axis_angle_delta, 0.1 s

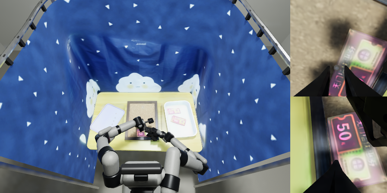R 355 -40 29, 12 70 -71, 98 -19 -2, 0. L 423 -7 35, 7 -19 -98, -94 -33 0, 21. Camera -112 -25 1343, 56 0 -83, -2 -100 -1

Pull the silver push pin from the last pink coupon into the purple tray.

right position: 0.0 0.2 -0.5; rotation: 0.14 -0.45 0.88 0.2
left position: -0.2 0.4 -0.6; rotation: -0.14 -0.65 -0.75 0.7; gripper: 1.8
